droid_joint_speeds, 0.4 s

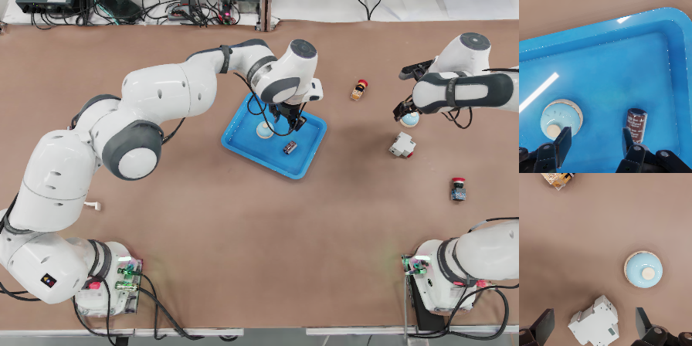R joints 5 4 0 -142 1 146 -13, 476 -474 118, -1 0 -100, 33 -95 0, 84. L joints -38 52 -22 -68 19 113 -21, 455 -48 94, -6 7 -100, -63 -78 -2, 53. Camera -70 35 1045, 35 0 -94, 0 -100 0

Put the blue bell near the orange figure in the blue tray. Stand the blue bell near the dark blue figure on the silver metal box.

[-0.16, 0.23, -0.02, 0.21, 0.02, 0.01, -0.20, 0.00, 0.17, -0.18, 0.05, -0.40, 0.01, 0.40, -0.13, 0.37]
